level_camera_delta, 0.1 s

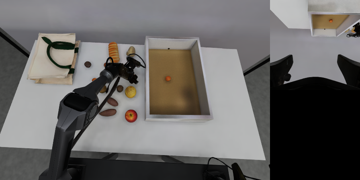R 338 430 -75, 2 43 90, -100 1 1, 99. L -17 744 366, 30 91 28, -70 1 71, 46. Camera 758, 0 94 35, 100 0 0

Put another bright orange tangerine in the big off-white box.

R500500500 L500500500500500500498
